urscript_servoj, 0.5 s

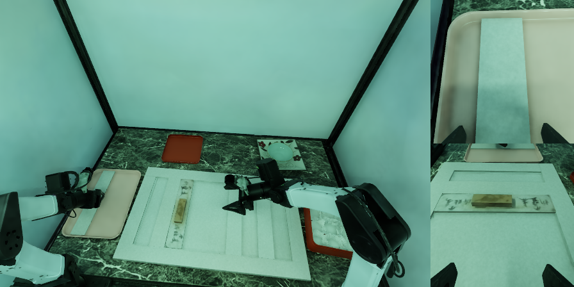R joints 36 107 60 3 -46 -36, 302 -48 112, 1 88 -48, 100 -1 0, 80. L joints 23 84 27 4 14 18, 313 487 31, 64 1 -77, 2 -100 0, 72. Camera -111 -31 817, 69 5 -72, 8 -100 1
servoj([0.6289, 1.8738, 1.0512, 0.0532, -0.8111, -0.6203]) # right
rq_move(39) # right
servoj([0.3991, 1.4695, 0.4777, 0.0764, 0.2429, 0.3055]) # left
rq_move(61) # left

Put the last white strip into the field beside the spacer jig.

rq_move(40) # right
servoj([0.3972, 1.5305, 0.4489, 0.1711, 0.2372, 0.3099]) # left
